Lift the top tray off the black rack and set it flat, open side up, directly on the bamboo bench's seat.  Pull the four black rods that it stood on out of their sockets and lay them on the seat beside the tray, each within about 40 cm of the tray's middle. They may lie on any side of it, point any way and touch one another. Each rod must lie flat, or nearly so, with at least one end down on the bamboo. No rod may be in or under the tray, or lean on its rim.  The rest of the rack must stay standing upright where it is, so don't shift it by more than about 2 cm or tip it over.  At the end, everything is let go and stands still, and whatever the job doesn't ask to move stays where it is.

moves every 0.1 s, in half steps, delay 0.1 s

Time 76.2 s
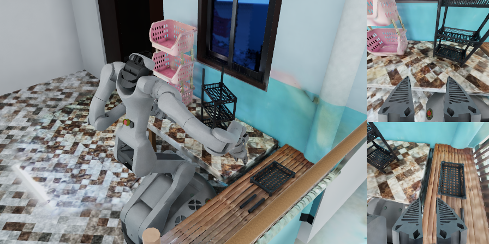C534 R581820627529586542580502440049e529721523 L478819733545571554574504433119e372753639 E500539

R429442608530492482500
R434440609528490480500
R439434612528490480500
R444428616528492480500e475544514
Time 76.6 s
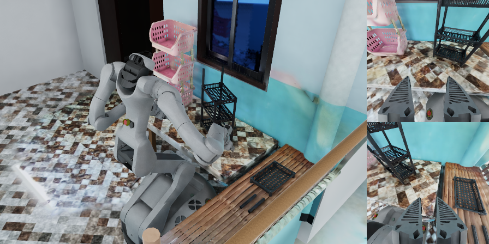C534 R566809648536571560584502446049e518728520 L478819733545571554574504433119e372753639 E500539

R448424617527492482500e477554525
R451420620528494483500
R455418619527494484500
R455418619527494484500
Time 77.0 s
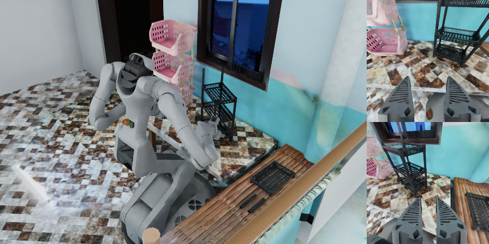C534 R553798669540556573587502451049e514739526 L478819733545571554574504433119e372753639 E500539

R456418620524494484500
R455416619524496487500
R455416619524496487500
R453420617523494489500
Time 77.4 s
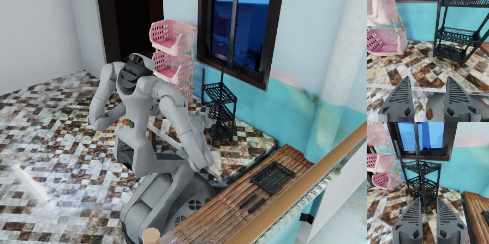C534 R541784692540540583590501456049e510751539 L478819733545571554574504433119e372753639 E500539

R458426616520494489500
R459428615518496490500e472550599
R466430619518496490500e472542605
R466434624520494491500
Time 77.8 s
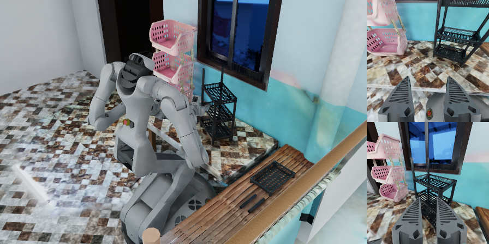C534 R532772715539526588592500460049e507761557 L478819733545571554574504433119e372753639 E500539

R478436627520494491500
R487434632518494493500
R499438629518494493500
R503442624518494493500
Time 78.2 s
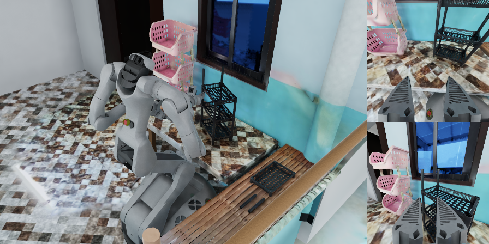C534 R528761740535513593593500464049e505764578 L478819733545571554574504433119e372753639 E500539

R507454606514494494500
R511460590513496496500
R511472565508498497500e493490555
R506480545507498499500
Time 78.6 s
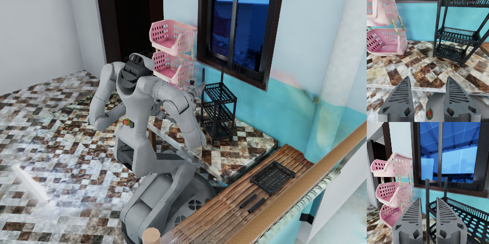C534 R529755758533504594595499467049e506763593 L478819733545571554574504433119e372753639 E500539

R506488523
R504492507
R503496500
R503498500
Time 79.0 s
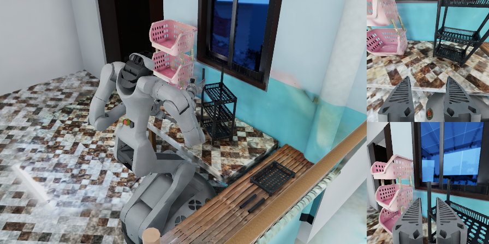C534 R530754761532502595595500468049e505762598 L478819733545571554574504433119e372753639 E500539

R503498500
R503498500
R503498500
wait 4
R510500521
R518500544
R521498552499500499500
R520498551
R514496540
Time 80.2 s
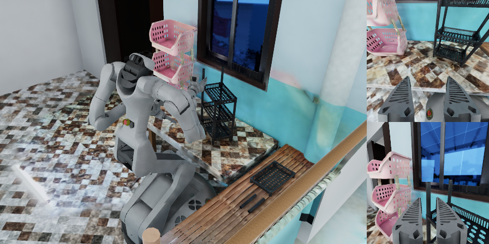C534 R534754770532503595595498468049e506759604 L478819733545571554574504433119e372753639 E500539

R509496528
R506498520499500501491
R504500513499500501491
R500504506500498503460
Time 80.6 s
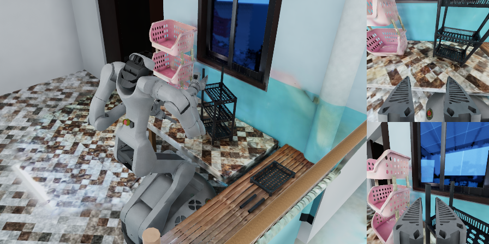C534 R536753774533503594595498467039e506757609 L478819733545571554574504433119e372753639 E500539

R499506501500498503461
R500504500500500500481
R501504499500500500485
R500504500499500501485
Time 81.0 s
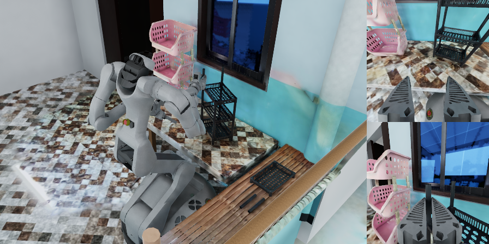C534 R536754774532503595595499468016e506757609 L478819733545571554574504433119e372753639 E500539

R499504499499500501485
R499482499
R500460500
R503450500
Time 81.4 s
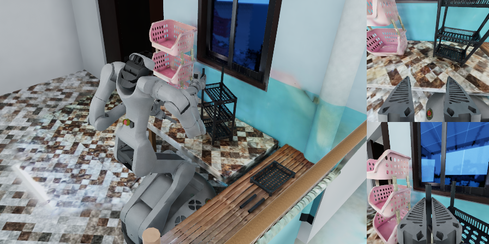C534 R535751774532504595595499468016e507757610 L478819733545571554574504433119e372753639 E500539

R501454499
R501474499
R503488500
R503496500
